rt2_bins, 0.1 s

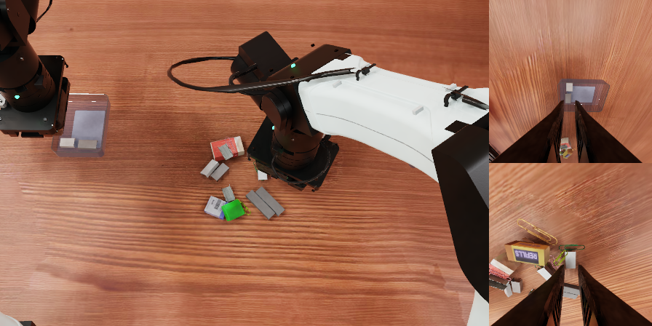R 278 -46 16, 0 1 -100, -45 -90 -1, 22. L 325 270 67, 1 0 -100, 100 2 1, 19. Camera 12 15 701, 38 0 -92, 2 -100 1

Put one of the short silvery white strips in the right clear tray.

0 128 128 128 128 128 128 239 128 128 128 128 128 128 205
